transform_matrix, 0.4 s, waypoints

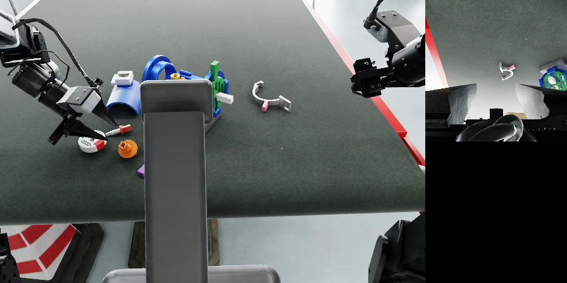R 315 -308 203, 62 16 -77, -26 96 -1, 59. L 375 193 72, -13 -72 -68, 84 -44 30, 33. Camera -163 -18 507, 75 -2 -66, -3 -100 -1
right matrix: -0.737 -0.264 0.623 0.315 -0.207 0.965 0.164 -0.308 -0.644 -0.008 -0.765 0.203; gripper: 0.059
left matrix: 0.520 0.844 -0.134 0.375 0.530 -0.442 -0.724 0.193 -0.670 0.305 -0.677 0.072; gripper: 0.033

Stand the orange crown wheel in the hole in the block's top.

right matrix: -0.738 -0.263 0.622 0.315 -0.205 0.965 0.164 -0.308 -0.643 -0.006 -0.766 0.203; gripper: 0.060
left matrix: 0.712 0.678 -0.184 0.371 0.337 -0.559 -0.758 0.194 -0.616 0.477 -0.626 0.064; gripper: 0.034
